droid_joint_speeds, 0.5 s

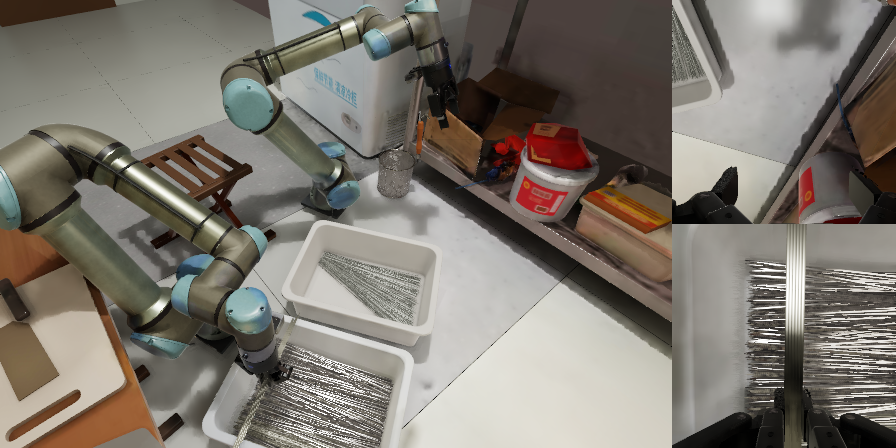R joints -82 -63 -146 -61 90 86, 265 -402 125, 0 0 -100, 97 23 0, 14. L joints -44 -54 -111 -87 70 44, 372 366 450, 46 -1 -89, 1 100 -1, 88. Camera 592 -638 1013, -36 61 -71, 86 51 0

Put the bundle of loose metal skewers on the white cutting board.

[-0.04, 0.09, 0.35, -0.50, 0.01, 0.14, 1.00, 0.00, 0.00, 0.00, 0.00, 0.00, 0.00, 0.00]
